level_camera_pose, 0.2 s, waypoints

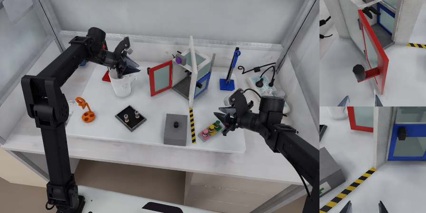R 204 599 447, -63 43 65, 72 0 69, 28. L -107 545 633, 83 53 17, 19 1 -98, 25. Camera 710, -2 78 62, 100 2 0
R551650362437543565572500569028 L473636408583553517519501402025

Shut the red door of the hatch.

R551650362438544565572500569028 L475638412585553506508500400025
